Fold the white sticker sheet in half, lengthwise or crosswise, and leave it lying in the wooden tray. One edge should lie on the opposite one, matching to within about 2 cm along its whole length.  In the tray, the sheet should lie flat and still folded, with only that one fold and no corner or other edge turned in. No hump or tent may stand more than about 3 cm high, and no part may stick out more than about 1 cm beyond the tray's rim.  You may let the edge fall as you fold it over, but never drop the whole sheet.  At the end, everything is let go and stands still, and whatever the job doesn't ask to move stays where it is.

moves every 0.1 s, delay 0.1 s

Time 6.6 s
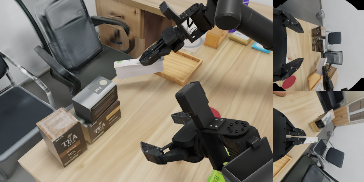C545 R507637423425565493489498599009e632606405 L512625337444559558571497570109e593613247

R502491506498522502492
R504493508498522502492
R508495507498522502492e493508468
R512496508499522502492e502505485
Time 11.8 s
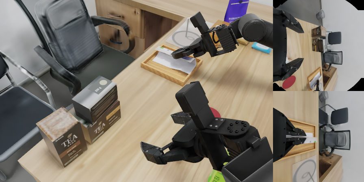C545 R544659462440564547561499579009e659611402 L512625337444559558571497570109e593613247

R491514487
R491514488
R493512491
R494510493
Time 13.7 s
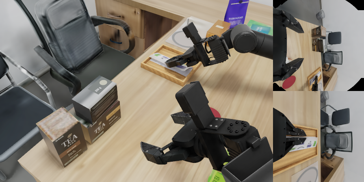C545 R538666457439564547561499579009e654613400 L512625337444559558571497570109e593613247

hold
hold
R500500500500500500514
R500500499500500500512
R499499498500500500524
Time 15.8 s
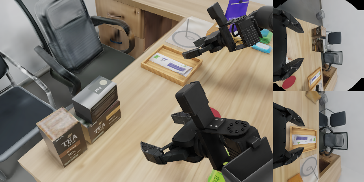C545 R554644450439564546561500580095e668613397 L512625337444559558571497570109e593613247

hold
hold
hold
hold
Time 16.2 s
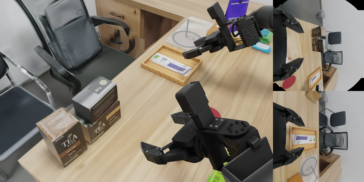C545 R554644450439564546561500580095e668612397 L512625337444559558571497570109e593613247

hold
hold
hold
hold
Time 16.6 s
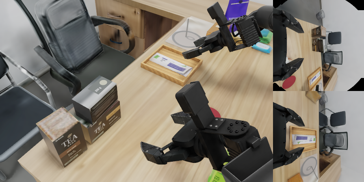C545 R554644450439564546561500579095e668612397 L512625337444559558571497570109e593613247

hold
hold
hold
hold
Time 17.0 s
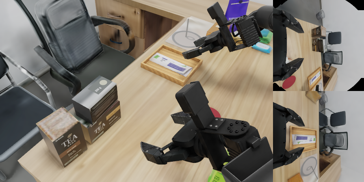C545 R554644450439564546561500579095e668612397 L512625337444559558571497570109e593613247

done
